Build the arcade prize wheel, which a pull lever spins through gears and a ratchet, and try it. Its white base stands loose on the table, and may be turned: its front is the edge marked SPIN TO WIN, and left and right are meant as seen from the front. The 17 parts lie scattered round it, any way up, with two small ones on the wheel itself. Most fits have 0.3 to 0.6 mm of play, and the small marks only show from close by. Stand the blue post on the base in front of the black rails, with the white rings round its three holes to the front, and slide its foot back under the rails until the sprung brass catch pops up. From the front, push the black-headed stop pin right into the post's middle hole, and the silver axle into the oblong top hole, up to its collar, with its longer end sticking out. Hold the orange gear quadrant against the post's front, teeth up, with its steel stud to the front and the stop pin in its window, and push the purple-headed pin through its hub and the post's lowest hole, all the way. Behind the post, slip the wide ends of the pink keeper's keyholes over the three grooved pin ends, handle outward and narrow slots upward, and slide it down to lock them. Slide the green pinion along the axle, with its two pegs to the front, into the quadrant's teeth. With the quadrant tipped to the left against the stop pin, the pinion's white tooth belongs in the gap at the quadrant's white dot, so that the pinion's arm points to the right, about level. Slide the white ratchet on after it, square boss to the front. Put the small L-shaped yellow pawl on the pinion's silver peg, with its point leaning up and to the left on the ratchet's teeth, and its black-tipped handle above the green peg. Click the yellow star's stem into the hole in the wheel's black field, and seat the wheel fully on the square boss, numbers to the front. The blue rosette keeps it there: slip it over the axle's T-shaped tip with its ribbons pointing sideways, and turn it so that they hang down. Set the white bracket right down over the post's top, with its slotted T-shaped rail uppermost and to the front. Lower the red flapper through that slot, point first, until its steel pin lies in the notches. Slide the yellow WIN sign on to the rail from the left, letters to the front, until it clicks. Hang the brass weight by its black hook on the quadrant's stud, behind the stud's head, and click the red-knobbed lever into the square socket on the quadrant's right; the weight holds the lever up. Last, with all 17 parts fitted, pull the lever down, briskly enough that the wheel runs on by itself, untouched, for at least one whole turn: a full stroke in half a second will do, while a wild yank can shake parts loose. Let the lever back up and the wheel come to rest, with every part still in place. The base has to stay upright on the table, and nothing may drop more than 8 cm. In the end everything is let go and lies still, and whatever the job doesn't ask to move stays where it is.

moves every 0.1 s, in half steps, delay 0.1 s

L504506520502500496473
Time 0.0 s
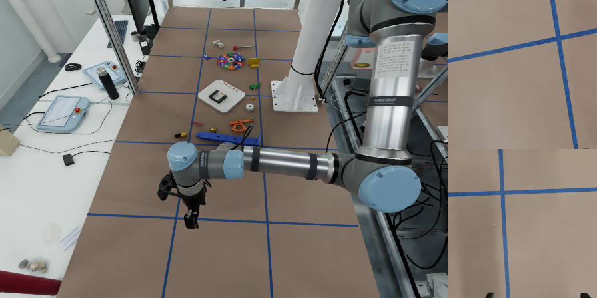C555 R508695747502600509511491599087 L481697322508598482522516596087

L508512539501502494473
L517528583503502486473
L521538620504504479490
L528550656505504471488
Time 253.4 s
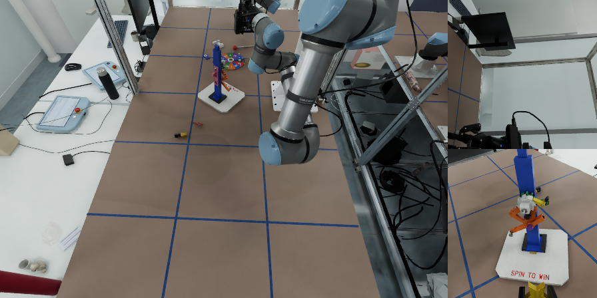C555 R528678589471570435416513552026 L524615535470506595503400507018

R522666612561520463490
R522666612561518463490
R520668615561518463490
R520664613561518463490
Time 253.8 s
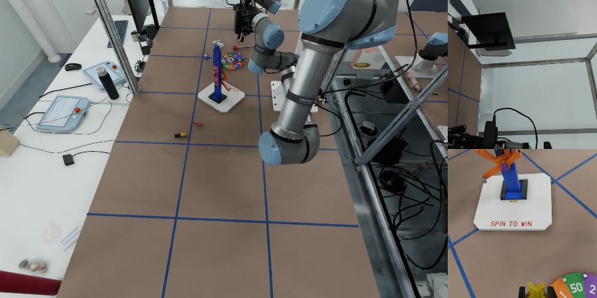C555 R530698602478588457422511562026 L524615535470506595503400507018

R520662611559518464490
R519650601555518466490
R518638595551518468490
R516618577542514476490
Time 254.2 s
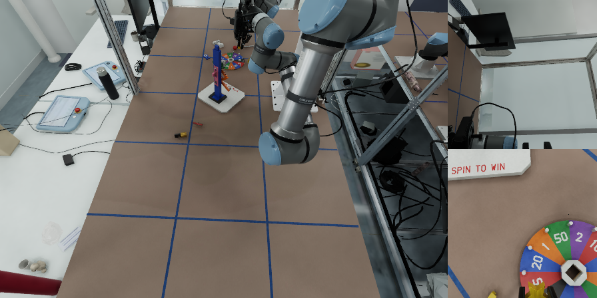C555 R532718615490598481429506570026 L524615535470506595503400507018

R513604565534512478490
R511590545525508485490
R507580531517506490490
R506568517509504493490
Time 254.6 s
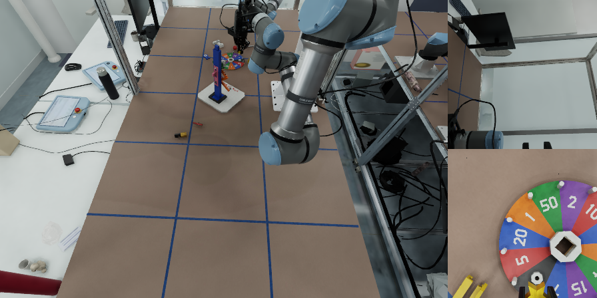C555 R534731623498600497433501574026 L524615535470506595503400507018

R503558510506502497490
R501540506
R500526502
R500514502
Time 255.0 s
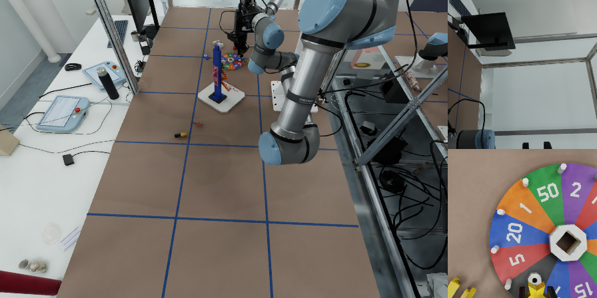C555 R534738625500600500434500575026 L524615535470506595503400507018

R500506500
hold
hold
hold
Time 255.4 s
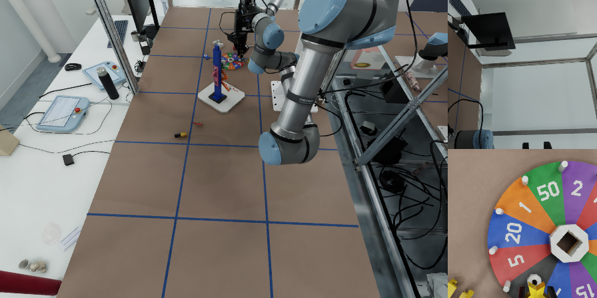C555 R534739625500600500434500575026 L524615535470506595503400507018

R500502500498500500490
R500504500494500503490
R500508500
R502512502
R502512502
R500512502
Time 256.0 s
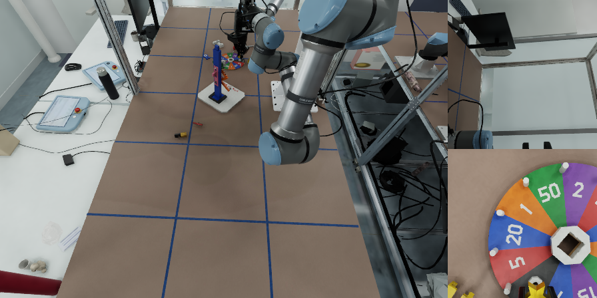C555 R534740625499600498434501575026 L524615535470506595503400507018

R500512502
R500512504
R500510502
R500510502
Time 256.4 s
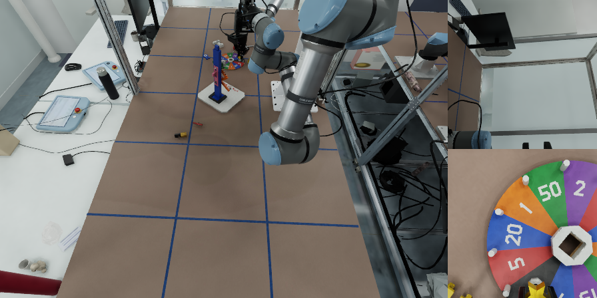C555 R534741625499600498434501575026 L524615535470506595503400507018

R500506500
R500504500
hold
hold
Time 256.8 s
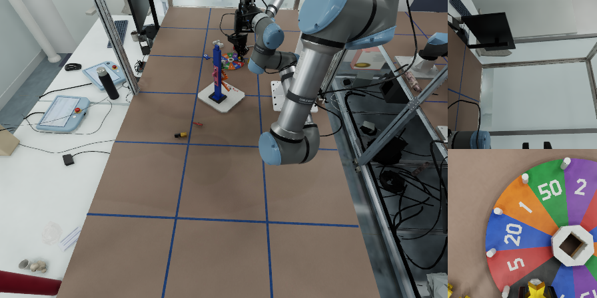C555 R534742625499600498434501575026 L524615535470506595503400507018

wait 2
R500502500
R500504500
R500508500
R500510500
R500510500
R500510500
R500510500
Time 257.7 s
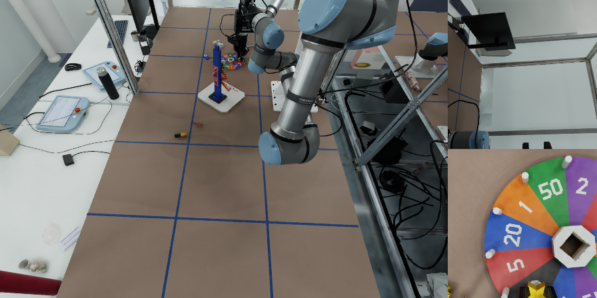C555 R534743625499600498434501575026 L524615535470506595503400507018

R500510500
R500506500
R500504500
hold
